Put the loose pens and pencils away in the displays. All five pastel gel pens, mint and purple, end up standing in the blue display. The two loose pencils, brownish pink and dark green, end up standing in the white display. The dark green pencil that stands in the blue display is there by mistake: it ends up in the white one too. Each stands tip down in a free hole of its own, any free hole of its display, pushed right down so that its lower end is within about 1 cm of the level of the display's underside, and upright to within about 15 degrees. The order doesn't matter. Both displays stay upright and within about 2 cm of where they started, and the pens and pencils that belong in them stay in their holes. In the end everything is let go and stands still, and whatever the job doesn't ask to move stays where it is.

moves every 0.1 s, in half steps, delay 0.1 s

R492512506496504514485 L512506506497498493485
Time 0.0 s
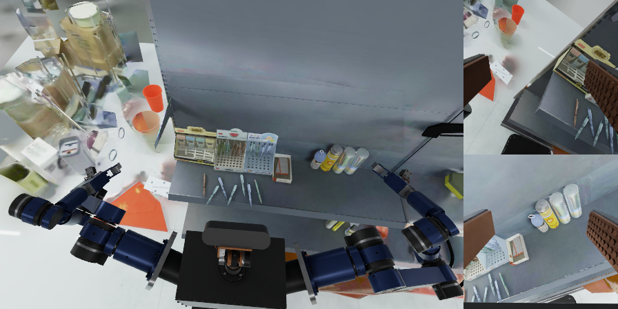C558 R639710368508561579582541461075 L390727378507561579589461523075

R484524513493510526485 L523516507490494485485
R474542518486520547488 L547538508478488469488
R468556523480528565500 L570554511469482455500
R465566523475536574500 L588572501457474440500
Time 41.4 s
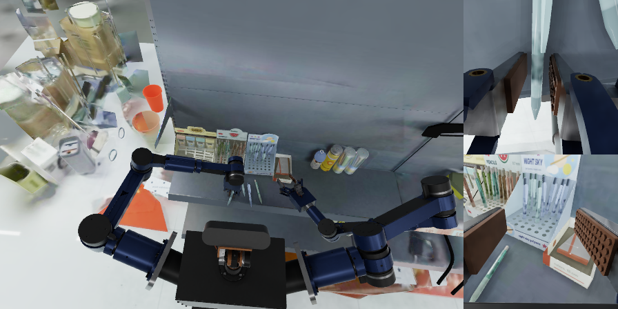C558 R567783399459526587591501542058 L507819390498600500594502466018

L500500500500500500493
L500500500500500500494
L500500500500500500495
L500500500500500500495
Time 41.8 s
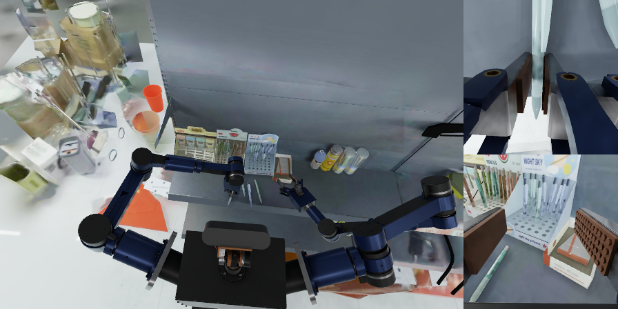C558 R567783399459526587591501542058 L507819390498600500594502466009

L500500500500500500495
L500500500500500500495
L500500500500500500506
L503486503503500500500
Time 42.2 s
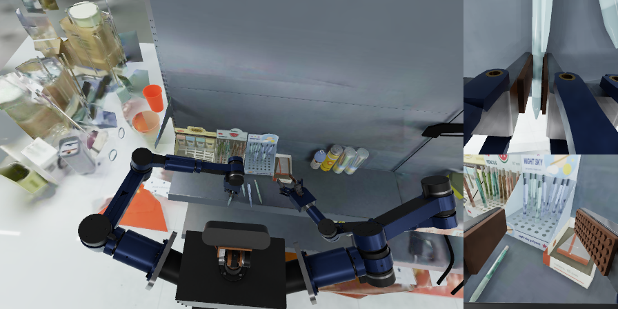C558 R567783399459526587591501542058 L507819390498600500594502466008

L504472505504500499500
L510460510522500492500
L517454517537500486500
L522456521542504485500
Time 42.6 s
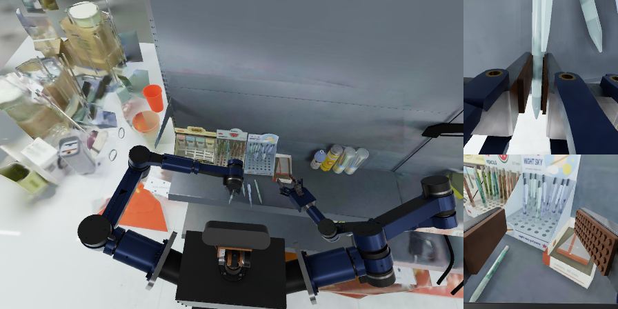C558 R567783399459526587591501542058 L509813391501599512594503467008

L523460528543502483500
L527464527543502483500
L528468529542502485500
L531472529542502485500
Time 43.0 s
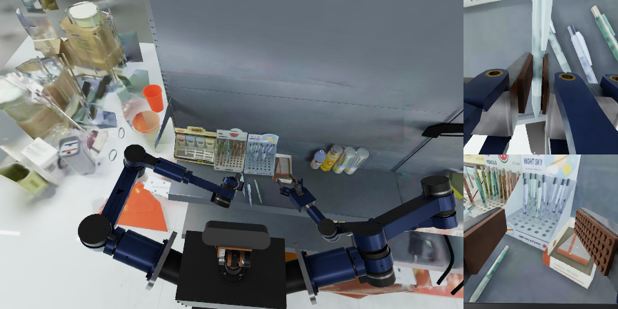C558 R567783399459526587591501542058 L514803399514589543594501467008

L531476529543502483500
L532478531543502483500
L532482531542500485500
L532484531542500485500
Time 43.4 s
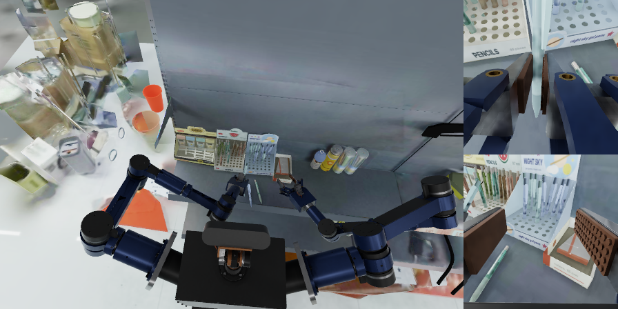C558 R567783399459526587591501542058 L521797407524567570594501466008

L529486530542500485500
L528488532542500485500
L529490533540500486500
L529494536540500486500
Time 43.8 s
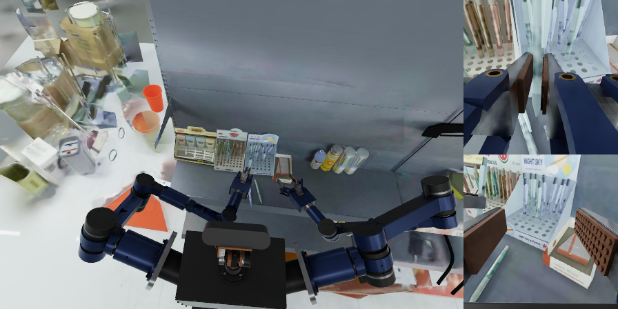C558 R567783399459526587591501542058 L528792415530538587594501467008

L530496537542500485500
L526504536537500486500
L523510532532500489500
L516516523519500495500
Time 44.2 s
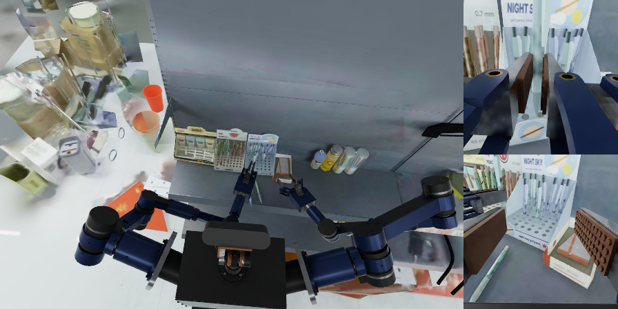C558 R567783399459526587591501542058 L534790423533507594594500467008

L510522512
L505512506
hold
hold
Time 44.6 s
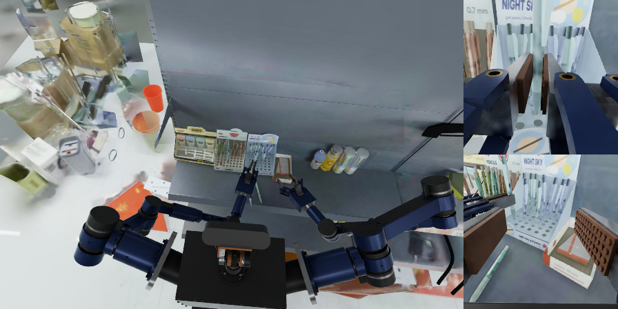C558 R567783399459526587591501542058 L535793426533502594594501467008

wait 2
L502506499
L503516500
L501522502
L500526500
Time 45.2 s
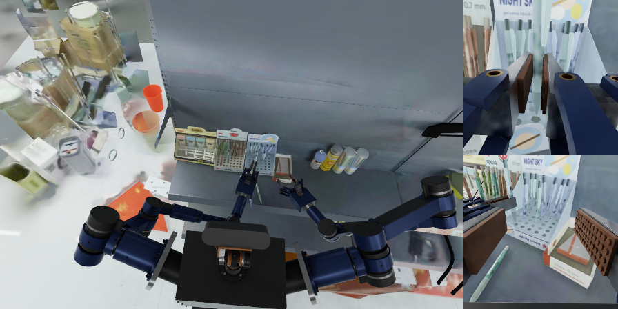C558 R567783399459526587591501542058 L536795426533502594594501467008

L499528498
L500530497
L502528499
L500524500
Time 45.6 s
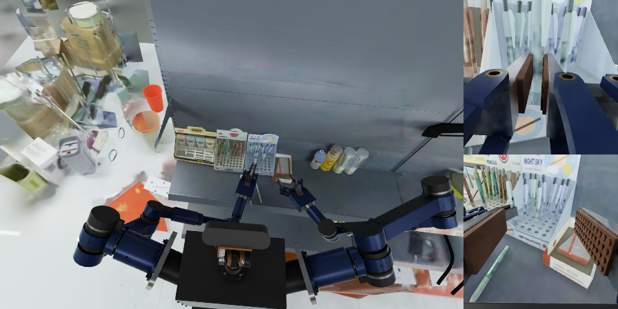C558 R567783399459526587591501542058 L536801425533502594594501467008

L500512500
L500504500
hold
hold
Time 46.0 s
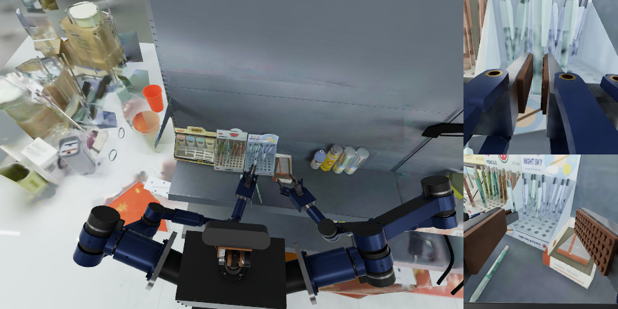C558 R567783399459526587591501542058 L536804426533502594594501467008

L499500498502500499514
L499500498502500499510
L493500485500500500507
L489496473
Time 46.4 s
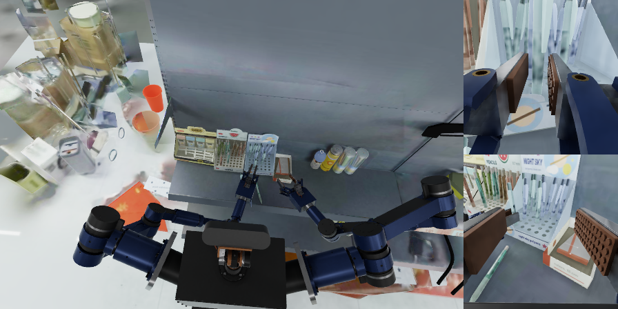C558 R567783399459526587591501542058 L536804425534501594594500466017

L484496467478494502500
L481498467458486503500
L485490468444484504507
L483488473435482506507
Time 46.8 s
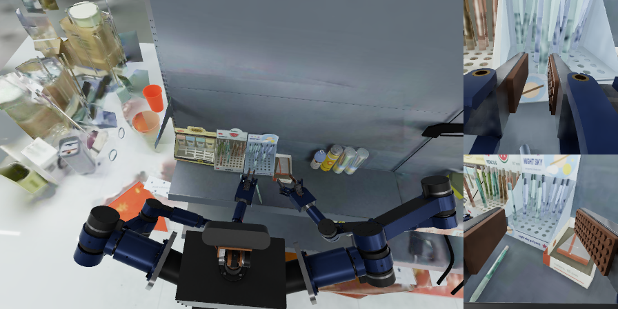C558 R567783399459526587591501542058 L532804417527523594596496474018

L481482479433480505516
L483478488440482505513
L489476496464488503508
L486476498461486503512
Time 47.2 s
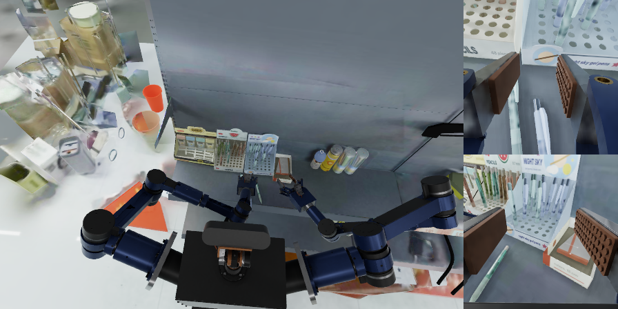C558 R567783399459526587591501542058 L528803413513564576599492490033

L474490493438480506511
L476482502438478506508
L478492505440478505500
L486510501451482503500
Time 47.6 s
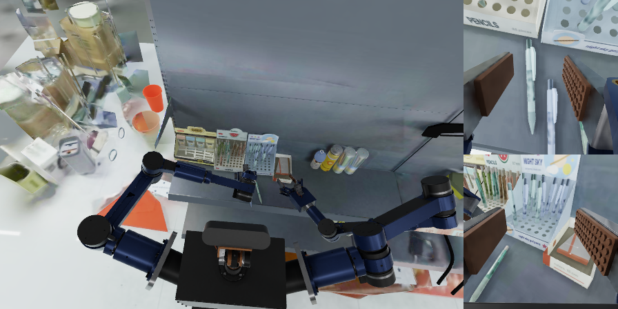C558 R567783399459526587591501542058 L522803411501591542600497506043

L493518503464484503500
L494524499481492502500
L497522503494496499500
L498514501
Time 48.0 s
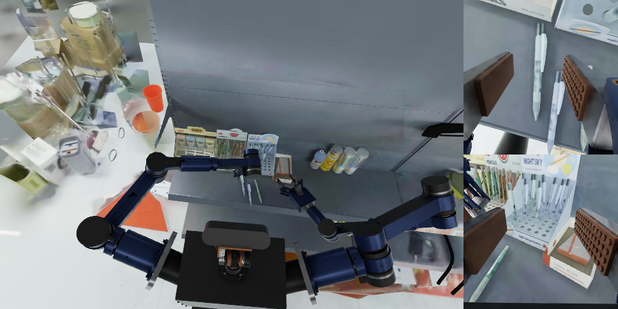C558 R567783399459526587591501542058 L521806411497598521599500514043

L500504503
hold
hold
hold
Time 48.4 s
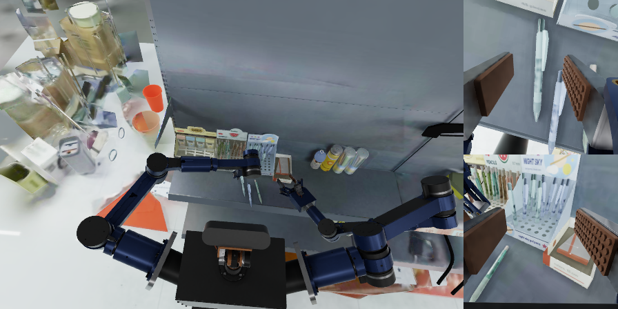C558 R567783399459526587591501542058 L521807411497598521599500514043

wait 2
L499508496494500499475
L501514489489500499475
L502524478479500499483
L503532469472500500500
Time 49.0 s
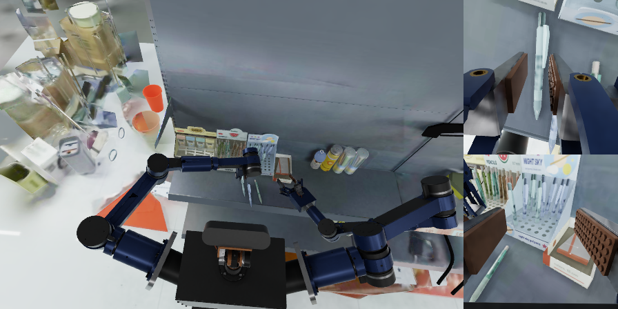C558 R567783399459526587591501542058 L521809409497599514599501514018

L504532476479498499500
L503532485487498500500
L502526493
L502520496
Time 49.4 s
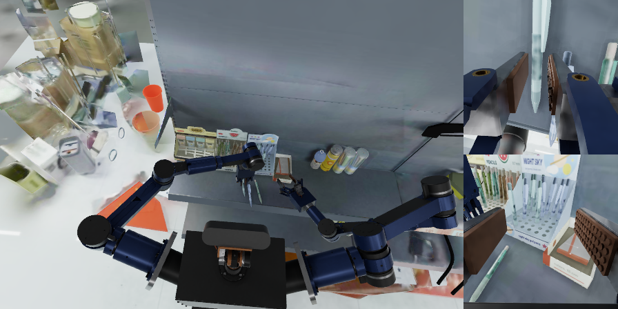C558 R567783399459526587591501542058 L522816405498600501599502514017

L500512497
L498508501
L498504501
hold
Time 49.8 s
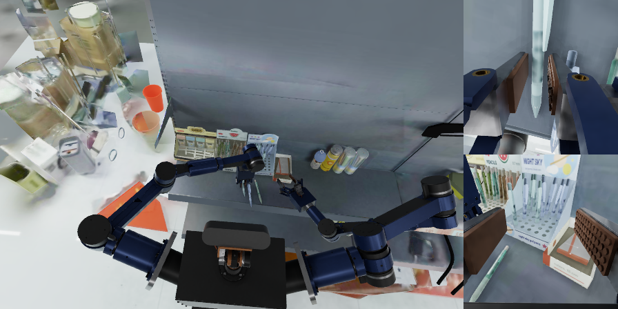C558 R567783399459526587591501542058 L521818404497600500599503514017

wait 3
L500500500500500500495
L500500500500500500495
L500500500500500500495
L500500500500500500494
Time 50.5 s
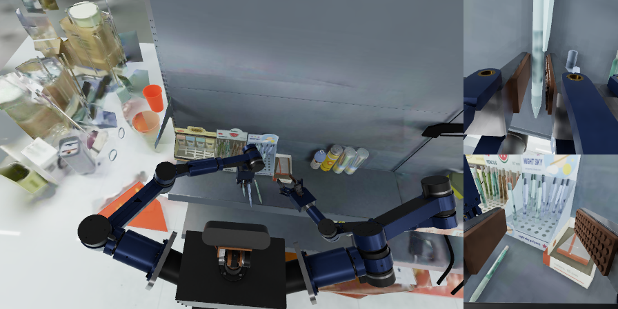C558 R567783399459526587591501542058 L521818404497600500599503514013

L500500500500500500495
L500500500500500500495
L500500500500500500495
L501500502500500500495
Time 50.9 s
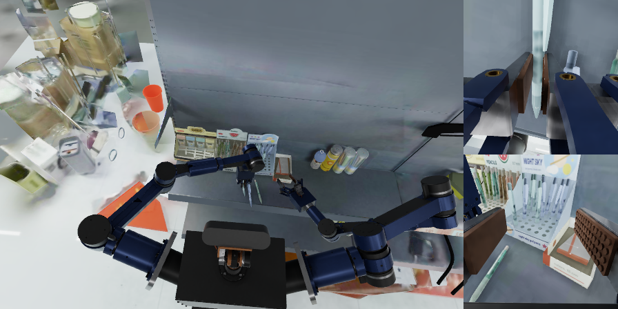C558 R567783399459526587591501542058 L521818404497600500599503514008

L500500500500500500495
L503486497502502499506
L503474497506504498500
L510464497521510494500
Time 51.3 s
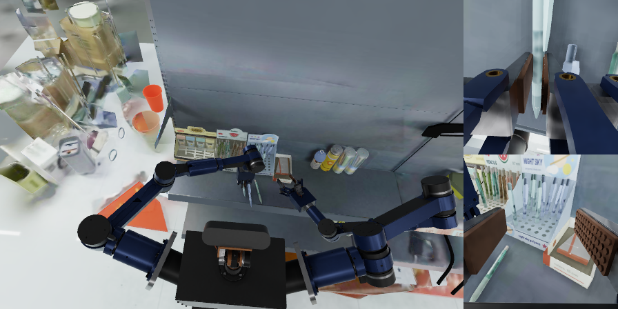C558 R567783399459526587591501542058 L522817403498600501599502513008

L515456496535514490500
L518456493540518489500
L524460491540520489500
L529464495540520489500
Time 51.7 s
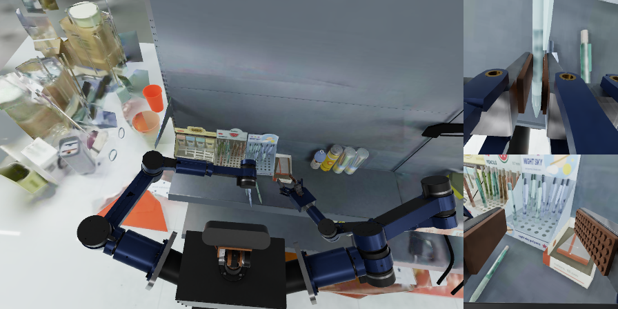C558 R567783399459526587591501542058 L526809402506596526600493502008

L533466497540520489500
L536470500540520489500
L537474501540520489500
L537476508541518487500
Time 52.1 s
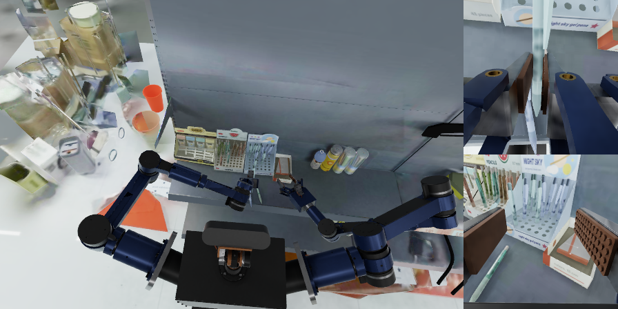C558 R567783399459526587591501542058 L533800403521583552598486484008

L537480511538518487500
L537484514537518488500
L536484520540518489500
L535488521540518489500
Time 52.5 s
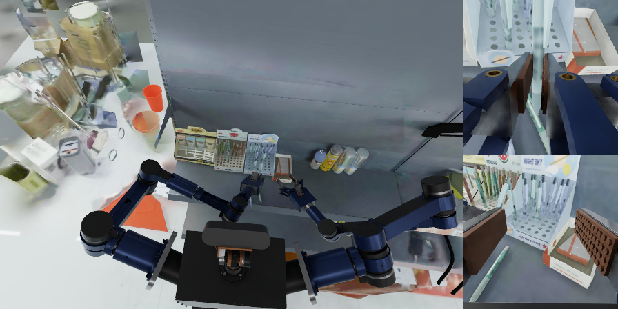C558 R567783399459526587591501542058 L541794407536561571593484467008

L531492526540516489500
L529494530540516489500
L528498532538516490500
L525502534538516490500
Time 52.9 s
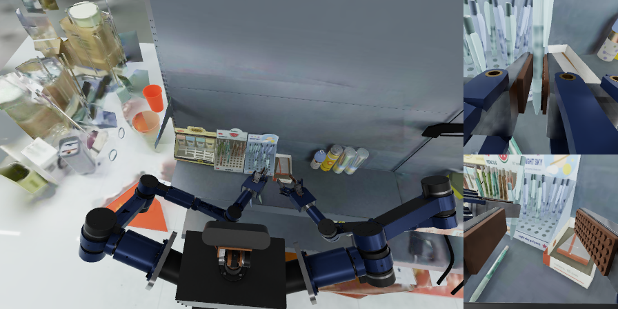C558 R567783399459526587591501542058 L549791413550533580586489450008

L526504536540518489500
L523512535535516490500
L520516535532512492500
L516516526517506496500
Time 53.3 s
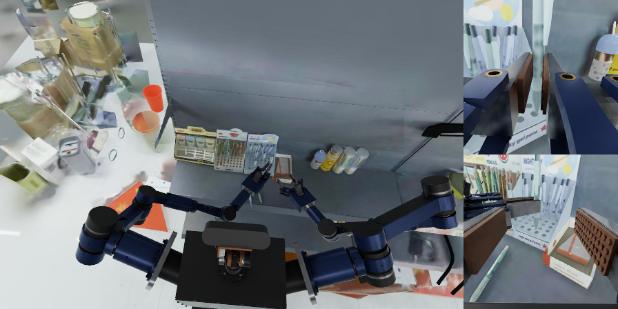C558 R567783399459526587591501542058 L555791421562506578579498438008

L511520517506502501500
L508510507
hold
hold
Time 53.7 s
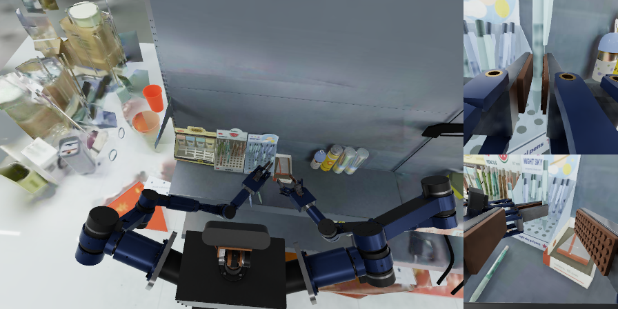C558 R567783399459526587591501542058 L556794424563502578578500437008

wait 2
L500506497
L500514497
L500522497
L500526497
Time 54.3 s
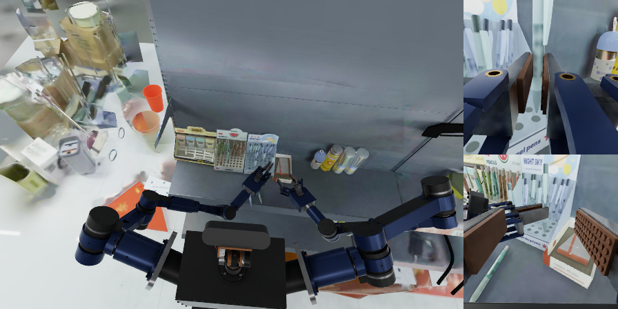C558 R567783399459526587591501542058 L557796423563502577577500437008

L500528500
L500528500
L500526500
L500522500
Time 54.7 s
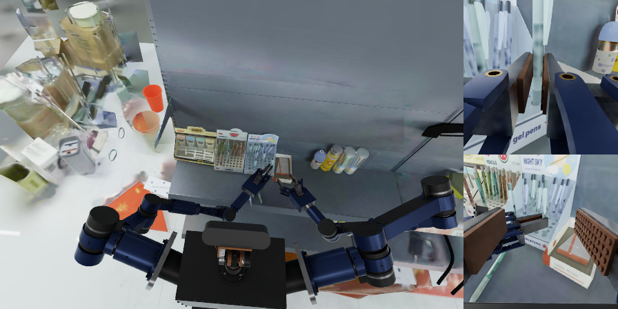C558 R567783399459526587591501542058 L557801423563502577577500437008

L500512500
hold
hold
hold
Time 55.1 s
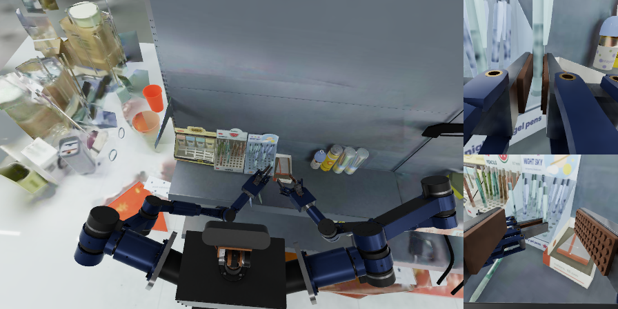C558 R567783399459526587591501542058 L557803423563502577577500437008

L499500498500500500514
L499500498500500500510
L485500491500500500507
L475496482
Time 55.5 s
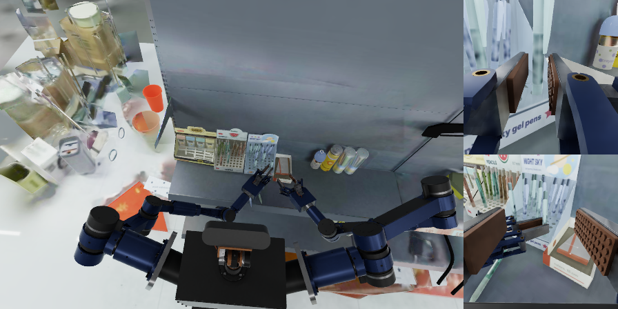C558 R567783399459526587591501542058 L557803422564502577577500436017

R492504499493502498500 L443490471498498501500
R484508500486504496500 L418486465497494503500
R461510503474508493500 L397484465494490502506
R466508502479506496500 L435492480494494502506
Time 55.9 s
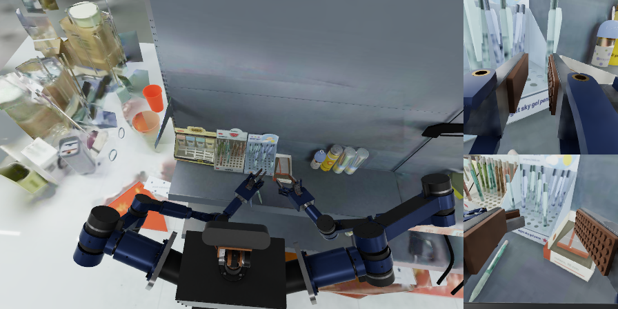C558 R566785399463535586592501539058 L544800415562503579579500438018

R449504500475506494500 L428490481494494502500
R446524503460512489493 L398478472495490504514
R438508499465506492493 L429490482495494504513
R433510500461508490494 L429490485494494502509
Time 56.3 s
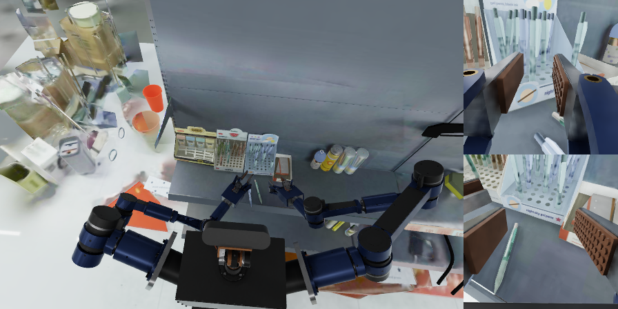C558 R556789398471557577595504532055 L527798411557508582582500443029

R452510500470508491500 L447488489497494503500
R432512501463510492493 L429488485497494503515
R419538495441518484493 L397478477495492504515
R412538496441516484495 L378476475491488505521
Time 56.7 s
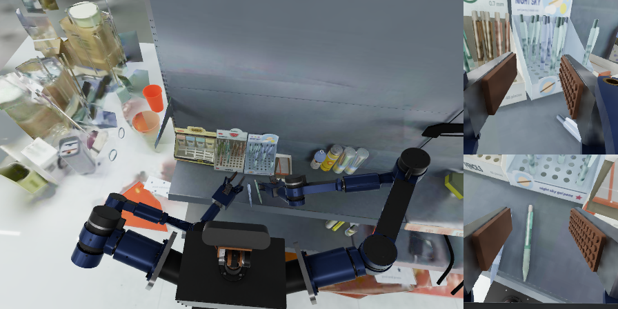C558 R545795398484581557598504521048 L514794407554511584584499446042

R424542494446514487500 L379476477493488503513
R448544496457512491500 L380478478494488505509
R462544497468510492500 L381478480492488506500
R478536498483506495500 L401480482493492503500
